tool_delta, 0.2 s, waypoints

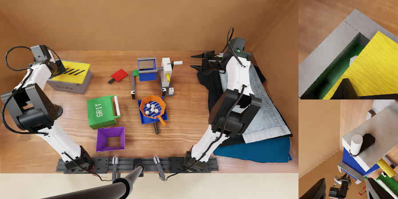R 221 564 507, -70 48 52, 8 78 -62, 43. L -521 670 535, -35 76 55, 85 2 52, 0. Camera 805, 0 89 46, 100 0 0

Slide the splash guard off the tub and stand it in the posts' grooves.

R500500500500500500501 L488515507496497502501
